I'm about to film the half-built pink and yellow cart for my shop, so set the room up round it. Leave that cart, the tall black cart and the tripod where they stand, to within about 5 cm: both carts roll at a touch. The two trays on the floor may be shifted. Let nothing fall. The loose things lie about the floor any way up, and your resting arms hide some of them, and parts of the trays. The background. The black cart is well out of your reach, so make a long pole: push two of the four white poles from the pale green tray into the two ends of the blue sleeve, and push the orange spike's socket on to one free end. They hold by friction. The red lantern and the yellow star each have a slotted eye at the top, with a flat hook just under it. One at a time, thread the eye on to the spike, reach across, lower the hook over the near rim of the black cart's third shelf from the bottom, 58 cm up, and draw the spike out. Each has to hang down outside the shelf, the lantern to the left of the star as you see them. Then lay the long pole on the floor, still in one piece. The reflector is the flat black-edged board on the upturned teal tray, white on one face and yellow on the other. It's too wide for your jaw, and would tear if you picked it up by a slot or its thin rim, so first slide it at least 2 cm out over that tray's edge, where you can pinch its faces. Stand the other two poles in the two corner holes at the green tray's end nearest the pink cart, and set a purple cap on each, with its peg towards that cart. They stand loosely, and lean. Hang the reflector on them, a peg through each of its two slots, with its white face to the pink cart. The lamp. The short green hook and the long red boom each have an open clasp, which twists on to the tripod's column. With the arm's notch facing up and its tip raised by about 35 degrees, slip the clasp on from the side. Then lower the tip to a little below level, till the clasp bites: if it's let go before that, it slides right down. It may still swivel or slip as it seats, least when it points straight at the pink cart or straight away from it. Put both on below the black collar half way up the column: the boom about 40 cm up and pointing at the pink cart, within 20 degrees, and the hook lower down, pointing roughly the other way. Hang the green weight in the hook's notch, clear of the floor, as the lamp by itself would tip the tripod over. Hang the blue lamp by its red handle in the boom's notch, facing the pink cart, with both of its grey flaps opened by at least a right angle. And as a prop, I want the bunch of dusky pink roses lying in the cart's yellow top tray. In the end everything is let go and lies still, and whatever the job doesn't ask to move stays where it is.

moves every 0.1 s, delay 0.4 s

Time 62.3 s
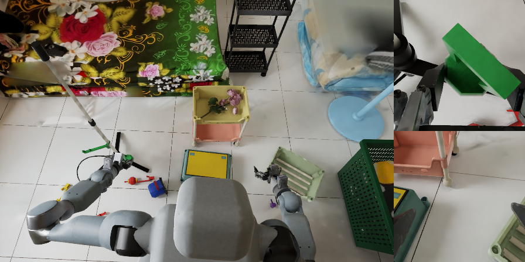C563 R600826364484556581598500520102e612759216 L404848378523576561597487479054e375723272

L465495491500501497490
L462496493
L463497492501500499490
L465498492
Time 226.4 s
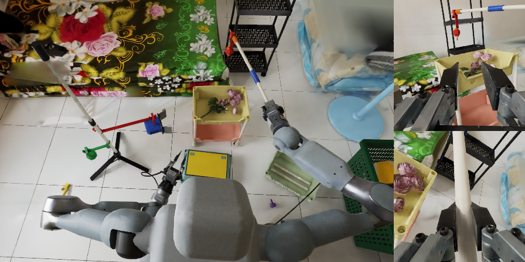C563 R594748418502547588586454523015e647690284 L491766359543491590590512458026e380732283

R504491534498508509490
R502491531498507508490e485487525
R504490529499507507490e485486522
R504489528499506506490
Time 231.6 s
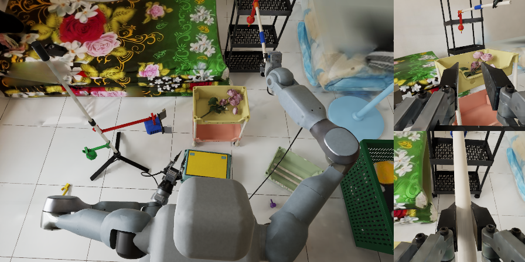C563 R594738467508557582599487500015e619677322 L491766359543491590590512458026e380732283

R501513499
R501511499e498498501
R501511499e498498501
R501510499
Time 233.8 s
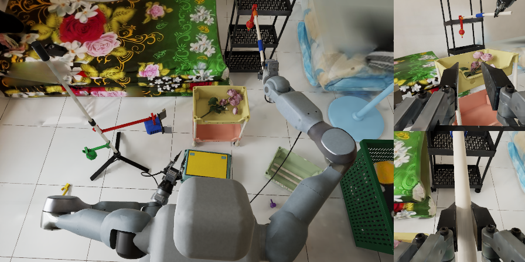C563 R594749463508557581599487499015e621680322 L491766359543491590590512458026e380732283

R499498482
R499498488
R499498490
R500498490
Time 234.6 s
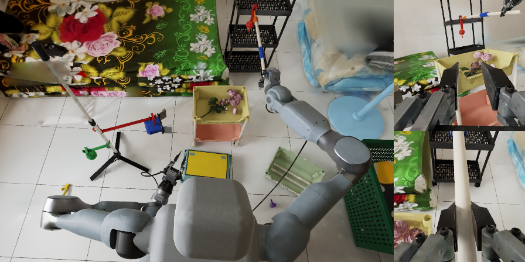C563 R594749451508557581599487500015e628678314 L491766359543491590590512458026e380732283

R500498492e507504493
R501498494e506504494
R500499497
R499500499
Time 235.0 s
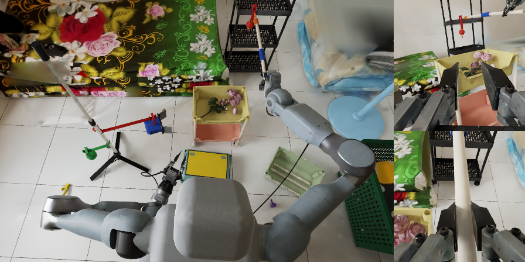C563 R594750448508557581599487500015e630679312 L491766359543491590590512458026e380732283

hold
hold
L484482499500500500513
L469464498500500500513
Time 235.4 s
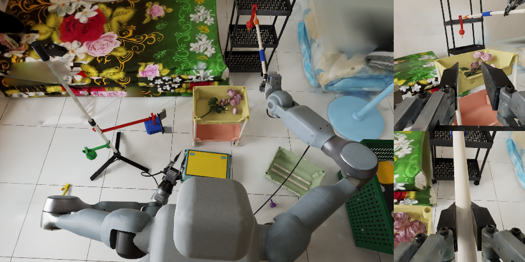C563 R594749447508557582599487500015e631679311 L491766359543491590590512458026e380731283

L462453497500500500509
L464451497
L464451497
L465452497
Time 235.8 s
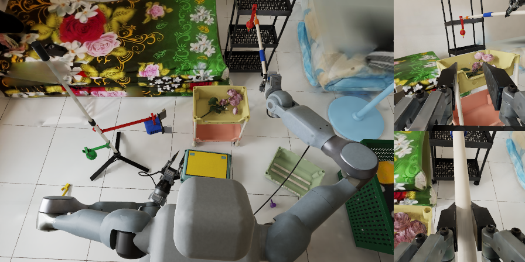C563 R594749447508557582599487500015e631679311 L484760359543492590590513459036e377722280

L464452497
L464452497
L464452497
Re501501499 L476467498e519487425
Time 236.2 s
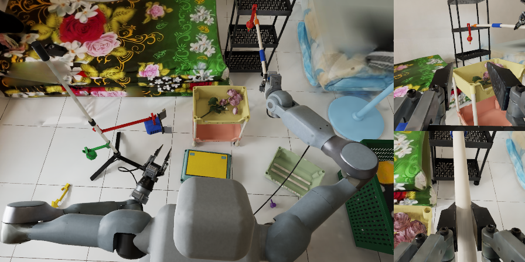C563 R594749447508557582599487500015e631679311 L469742357543492590590512458038e373693265

L489482500503498499500e508501469
L500497500
hold
hold
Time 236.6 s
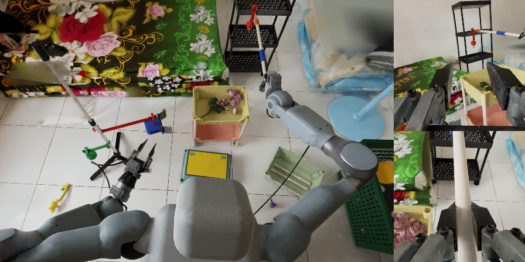C563 R594749447508557582599487500015e631679311 L456726356543492590590513458038e378673243

hold
hold
L498504501e499501501
L492517505497500503500e498503504
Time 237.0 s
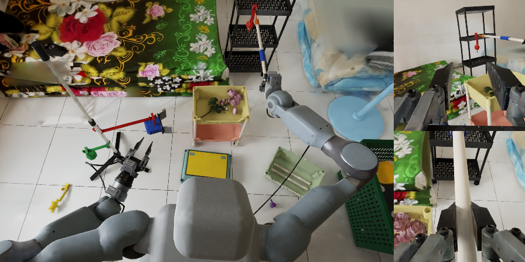C563 R594749447508557582599487500015e631680311 L456726356543492590590512459038e379673239

L481537512494498507500e496505508
L470556516491497510500e493509513
L459573518487496512500e492512518
L448588519484495515500e491514521
L439599517483495517500e490518525
L430608512481495518500e490521528
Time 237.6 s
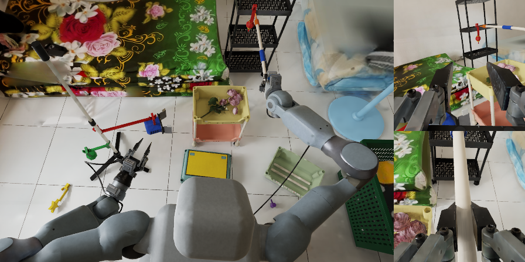C563 R594749447508557582599487500015e631680311 L450738360542501591590516459038e378676242

L420614507478494519500e492523529
L411614501477493520500e493524531
L405610495477493520500e494526532
L400605488476492520500e496527533
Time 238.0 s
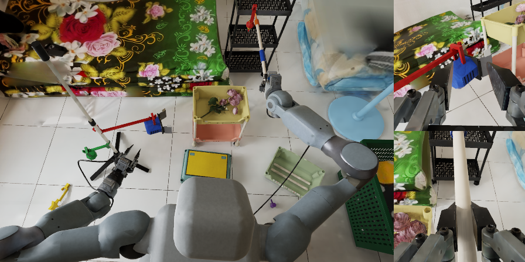C563 R594749447508557582599487500015e631680311 L429776366532532589588526459038e374683251

L396597482476492519500e498528533
L396585478477491519500e501529532
L396571478478491519500e503529531
L403557477480491517500e505528530
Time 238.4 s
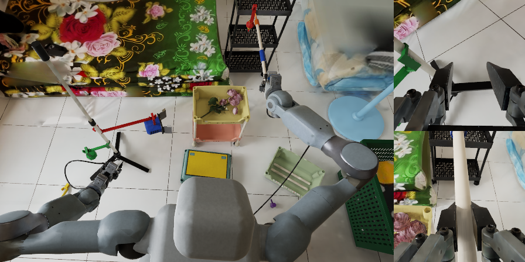C563 R594749447508557582599487500015e631680311 L389825362508570571583535456038e372694265

L408543478482490516500e506526529
L416532479484490515500e507525526
L427523482486490513500e508523523
L437516483488491511500e508521520
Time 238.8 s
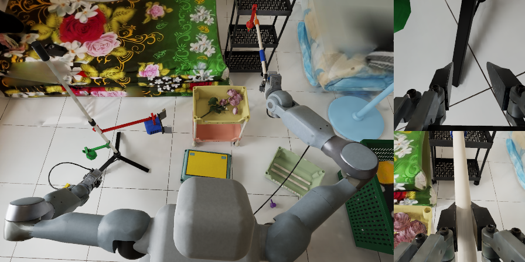C563 R594749447508557582599487500015e631680311 L356851353485586549580540454038e373704276

L448509486490492510500e508518517
L458504489493493508500e507514513
L471502493495495505500e505510510
L481500495497497503500e503506505
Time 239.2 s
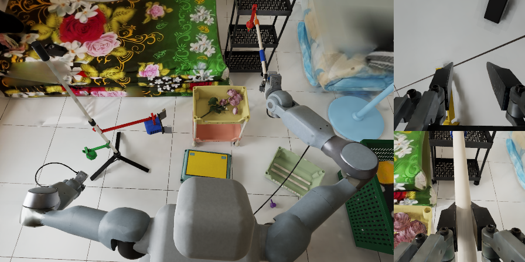C563 R594749447508557582599487500015e631680311 L326862344463589525578545456038e376714286

L491499497e501502502
L497500498
hold
hold
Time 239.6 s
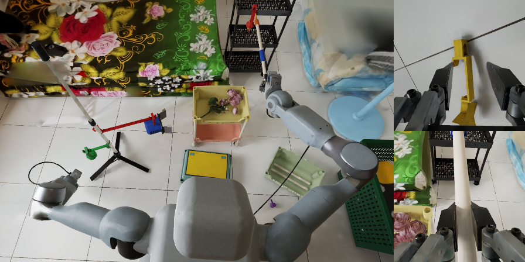C563 R594749447508557582599487500015e631680311 L316863342456588517578547458038e378718290

hold
hold
hold
hold
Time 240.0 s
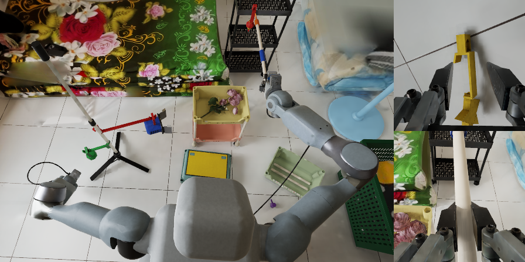C563 R594749447508557582599487500015e631680311 L315863341456588517578547458038e378718291

hold
L493508490503497496492
L486516479506493492492
L480514473505493494494
L479514481504495497500
L485517490503496497500
L487517491502497497500
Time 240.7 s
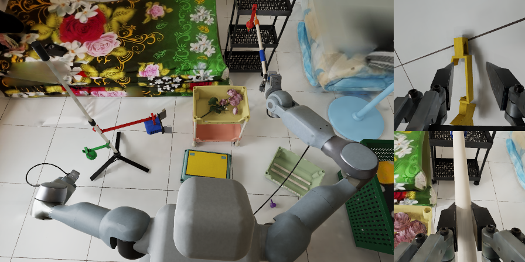C563 R594749447508557582599487500015e631680311 L315867338461590519583543464032e379721290

L486510493502497499500
L487508496
L493509501
L495508502
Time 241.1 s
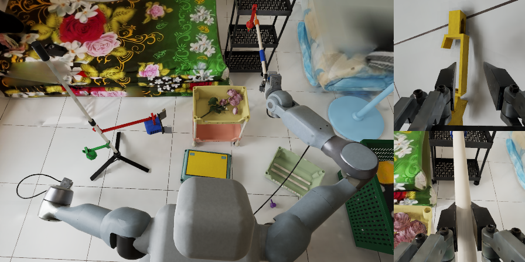C563 R594749447508557582599487500015e631680311 L309874332466591522588539472031e382730290

L494505501
L494505501
L495506502
L495506502
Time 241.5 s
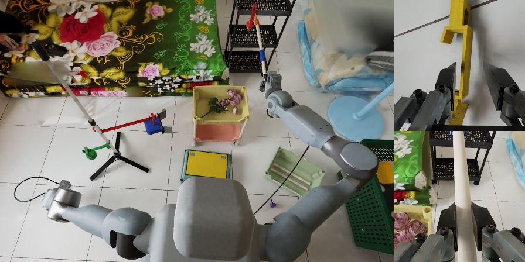C563 R594749447508557582599487500015e631680311 L307877332465591522588540473031e385738290

L495502501
L495499500501500501470
L497499499501500500470
L498499498500500500480
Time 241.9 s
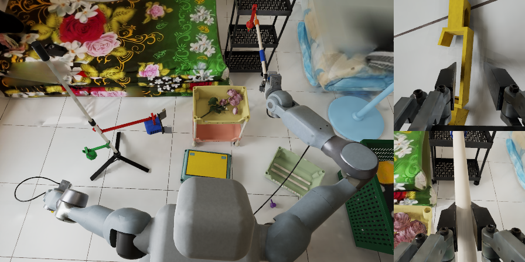C563 R594749447508557582599487500015e631680311 L306880333466591522588539473031e388743290

hold
hold
hold
hold
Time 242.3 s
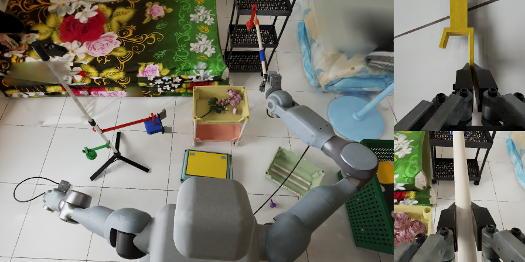C563 R594749447508557582599487500015e631680311 L305880333465591522588540473004e390746290

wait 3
R501503486501495500490 L500485501
R502505471502490499490 L500470501
R503507468501491499490 L503468501
R499506468501490499490 L521478502501502496497
R497504466502488499490 L532482505501504494497
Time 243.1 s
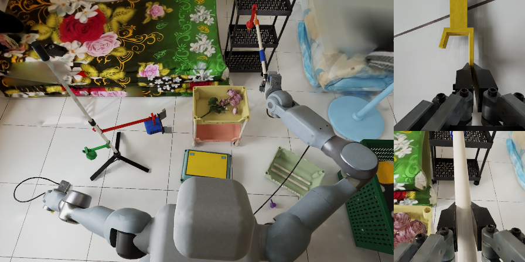C563 R595750444505556583599486504015e634680306 L304875333464591522587541473004e386739290

R501505468501490499490 L527482505501503495497
R500505468501490499490 L530487507502504494497
R499504466502489499490e516516461 L538492508503505493497
R502505469502491499490e514517463 L535494507502505494497
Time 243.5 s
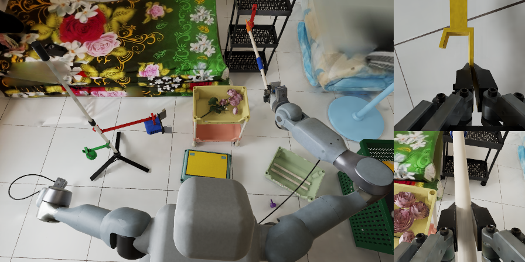C563 R597753431494555584597483518015e642683293 L308864334468591524588539471004e378722287

R500507468501490500490 L535493507502505494497
R498506466501488499490 L537492509503505494497
R502505469501491499490 L534492508503505494497
R500504469502491499490 L535492508503505494497
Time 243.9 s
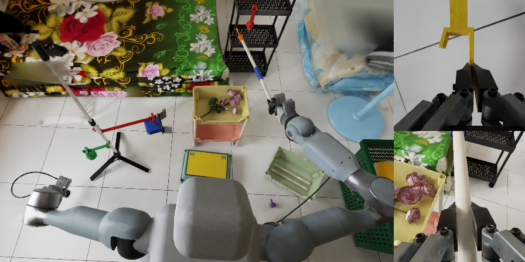C563 R598754420485553584594481529015e648687280 L319861336475593528588534467004e375714284

R499504467502489499490 L536490507503505493497
R501505469501490500490 L534491507503505494497
R502504470502490499490 L534490506503505494497
R501504467503489499490 L536489505504505493497
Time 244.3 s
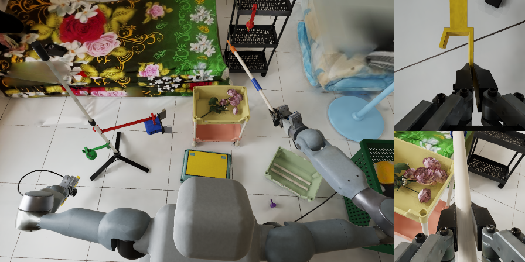C563 R598757407473552581588478543015e651693266 L332858339484593533588528462004e373709280

R502505470502491499490 L533489504504505494497
R502504470501491499490 L534489503503505494497
R500503467502489499490 L536487503504505493497
R502502471502491499490 L533488503504505494497
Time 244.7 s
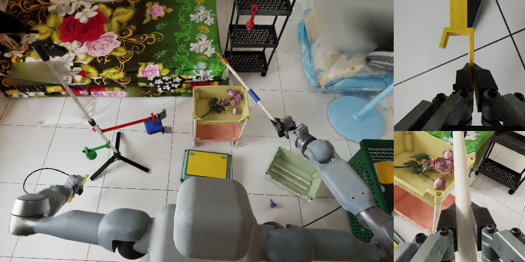C563 R599760394462551577579475555015e651699252 L345854342494592538587523457004e372704276

R502504470502491499490 L533488501504505494497
R501505467502489499490 L535486502505505493497
R503506469501491499490 L532487501504504494497
R505505470501491499490 L532487499504504494497
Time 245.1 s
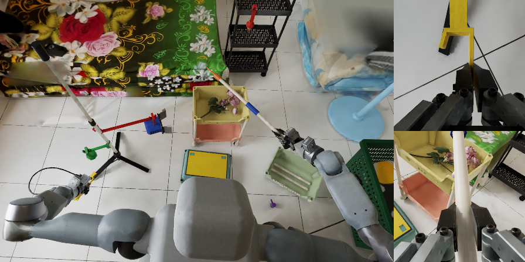C563 R600762380452550572569471566015e649706238 L359849343505590544585518451004e372700272

R503505467502489499490e493501481 L535485500505505493497
R504506471501491499490e494499484 L531487499504504494497
R505508470501491498490 L532487497504504494497
R504507467502490498490 L534485497505505493497
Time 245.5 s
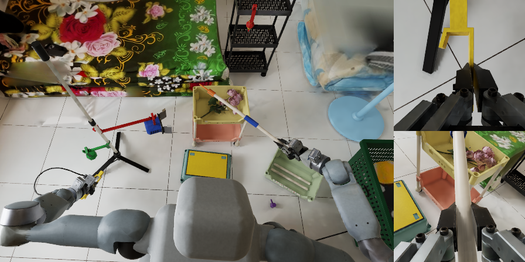C563 R600764368443549566559469574015e647709231 L370844344514587548584515448004e372697269

R505506469501491499490 L531487497504504494497
R504506470501491499490 L531489496504504494497
R504506469501490498490 L532488498504504494497
R504506471501491498490 L529490497503503494497
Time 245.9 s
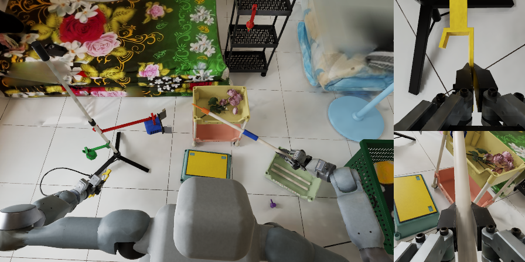C563 R602767354434549557545465582015e644710223 L384837345526580554581512443004e372695266

R503503484501495499490 L518494498502502496497
R502501494 L515496498502501497497
L514496499502501498497
L516496498502501498497
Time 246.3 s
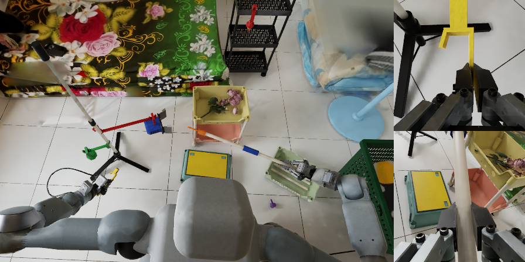C563 R603769343429550549533463587015e642711219 L395832345534575557579509440004e372694265

L512497498501501498497
L510498497500501498497
L509498498501501498497
L509498499
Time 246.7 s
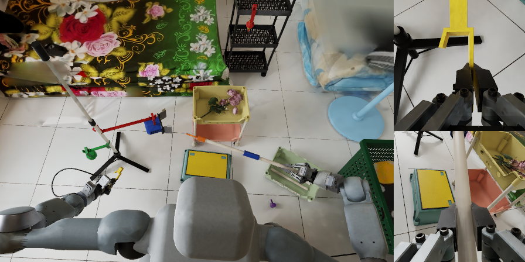C563 R603769342429550549533462587015e641711218 L400830346537572559579509439004e372693265

L508499498500501499497
L508499498501501498497
L506499499
L503502497
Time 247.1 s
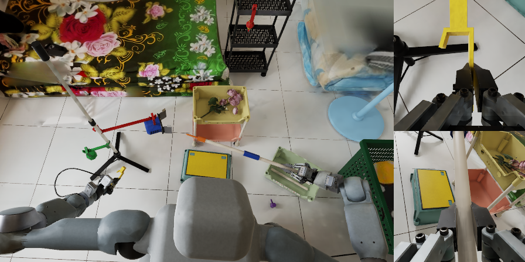C563 R603769342428550549533462587015e641711218 L403829346539570560579509439004e372693265

L501502497
L501502497
L501502498
L501502498
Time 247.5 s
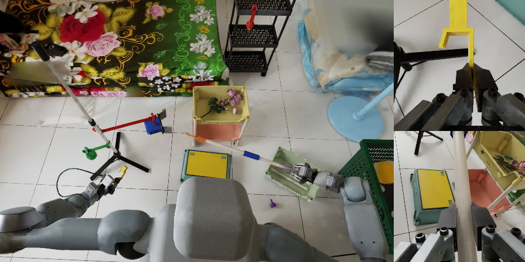C563 R603769342428550549533463587015e641711218 L405828346540569560578508438004e372693265

L501502498
L500502498
L500502498
L500501498
L500501498
L500501498
L500501498
L500501498
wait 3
L514496502502501498497
L529491505504502495497
L533490505505503494497
L533490506505503495497
L533491507505502495497
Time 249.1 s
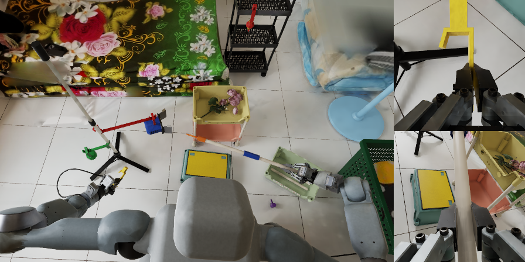C563 R603769342428550549533463587015e641711218 L408828346542567561578508438004e372694266

L533491507505502495497
L533492508505501495497
L534491509505501494497
L533492508505502494497
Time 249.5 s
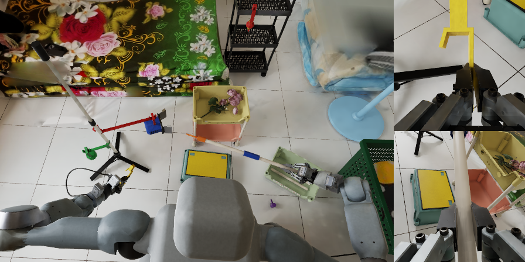C563 R603769342428550549533463587015e641711218 L421824349549559564576507436004e372696268

L531493509505501495497
L532493511505500496497
L532493510504501495497
L532492510505501495497
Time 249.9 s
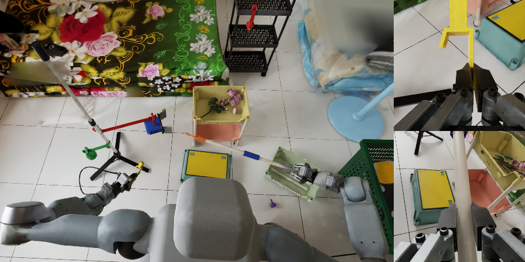C563 R603769342428550549533463587015e641711218 L434821353554551567576506435004e372700272

L532491512506500495497
L531491510505500495497
L530489511505500495497
L531486513506500495497
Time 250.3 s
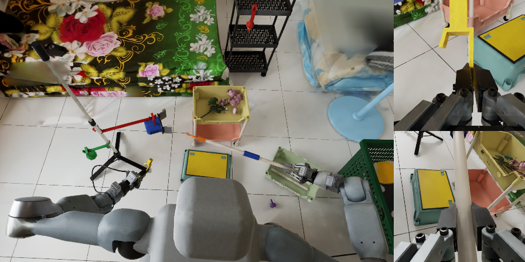C563 R603769342428550549533463587015e641711218 L446818357557543570576506435004e373706278

L530485513506500495497
L528483512506499495497
L529480513506499495497
L528481511506499495497
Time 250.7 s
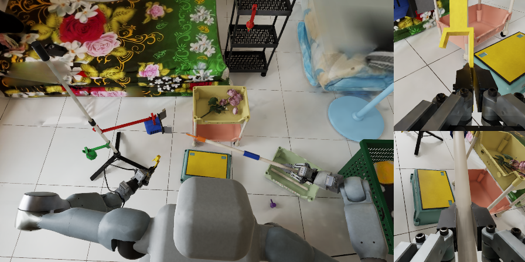C563 R603769342428550549533463587015e641711218 L457815361559535573576506435004e374711282

L525478512507498495497e504514502
L524475512507498495497e503514500
L522475511506498495497
L520473511506498496497
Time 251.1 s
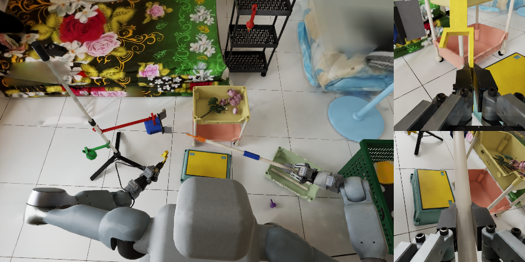C563 R603769342428550549533463587015e641711218 L468808366560525576577506437004e376716286

L519470510506497496497
L517470510506497496497
L516468509507497495497
L514465509507496496497
